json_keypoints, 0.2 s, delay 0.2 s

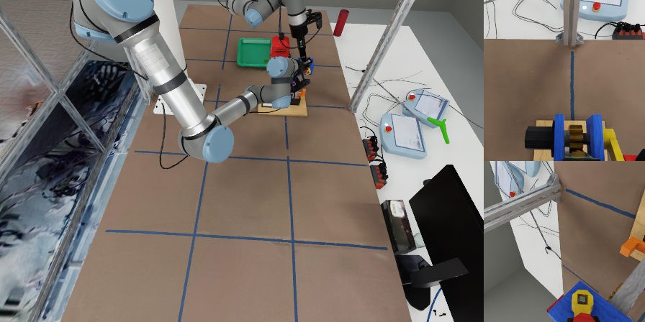R 649 -60 286, 50 70 -50, -70 0 -71, 19. L 645 9 310, 34 0 -94, 0 -100 0, 52. Camera 410 -1103 1005, -3 57 -82, 100 6 1
{"right": {"points": [588.3, -144.7, 345.4, 662.5, -60.1, 299.3, 635.3, -60.1, 271.8]}, "left": {"points": [604.2, 9.3, 422.3, 645.2, -26.8, 309.5, 645.1, 45.1, 309.5]}}

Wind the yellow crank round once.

{"right": {"points": [583.6, -150.1, 350.4, 664.5, -65.5, 311.2, 623.8, -65.3, 270.1]}, "left": {"points": [587.3, 8.6, 469.0, 628.4, -27.2, 356.3, 628.4, 44.6, 356.3]}}
